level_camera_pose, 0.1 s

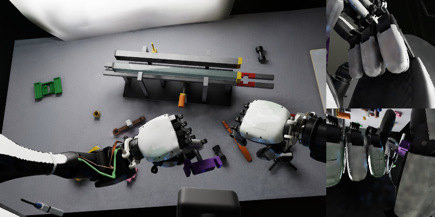R 143 709 106, -44 64 -63, 80 -4 -60, 29, tips 48 100 69, 50 47 74, 23 76 8, 36 74 -7, 49 74 -22. L 8 683 96, 78 48 -40, 62 -64 45, 10, tips 27 -97 61, 26 -60 64, 13 -81 3, 28 -79 -10, 44 -78 -23. Camera 852, -10 95 29, 99 11 0
R536677276456564437580496440029t500500500i500500500m500500500r500500500l500500500 L502671274578548460562436545010t500500500i500500500m500500500r500500500l500500500

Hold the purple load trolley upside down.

R536677276456564437580496440035t500499500 L502669276583537458555439557000
